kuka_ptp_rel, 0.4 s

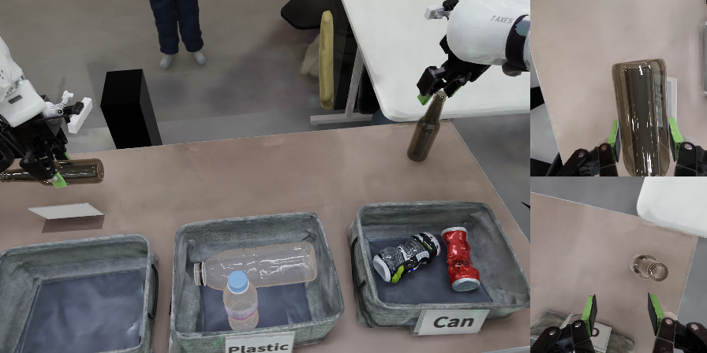R joints 7 4 -11 -108 8 129 -19, 653 -430 230, 31 7 -95, 25 -97 1, 63. L joints -21 24 23 -91 -20 107 103, 642 342 124, -10 -17 -98, -99 7 9, 53. Camera 35 13 748, 65 -9 -75, -14 -99 0

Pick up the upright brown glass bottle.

R: PTP_REL {A1 -1.26, A2 2.85, A3 -0.74, A4 3.39, A5 1.56, A6 -0.59, A7 -1.91}
R: GRIP(62.7)
L: GRIP(12.1)
